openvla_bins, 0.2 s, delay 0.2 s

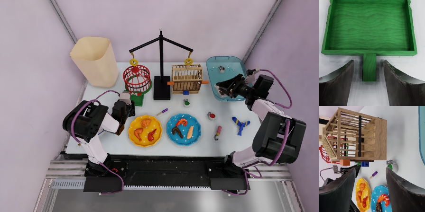R 324 -108 823, -55 -53 65, 51 40 76, 45. L -184 4 972, 11 -55 83, 99 8 -8, 44. Camera 849, -3 -51 -86

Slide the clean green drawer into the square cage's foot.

121 131 125 127 107 140 137 128 128 128 128 128 128 134
